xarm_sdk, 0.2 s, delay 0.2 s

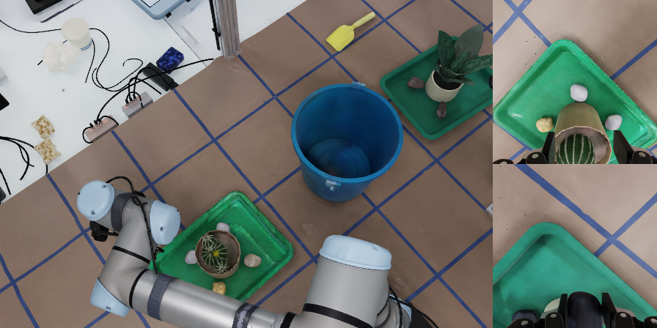R 356 -512 114, 26 20 -94, -64 77 -1, 36. L 560 545 233, -13 -16 -98, 75 -66 0, 57. Camera 158 520 1454, 32 -20 -93, -61 -79 -4
right.set_servo_cartesian([356.3, -512.5, 113.9, -179.6, 19.1, -140.1])
right.set_gripper_position(344)
left.set_servo_cartesian([560.4, 545.0, 232.9, 179.8, 11.9, 48.5])
left.set_gripper_position(553)

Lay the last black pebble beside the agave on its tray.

right.set_servo_cartesian([373.9, -509.6, 82.8, -179.8, 19.2, -140.2])
right.set_gripper_position(1)
left.set_servo_cartesian([560.4, 544.9, 233.1, 179.8, 11.8, 48.4])
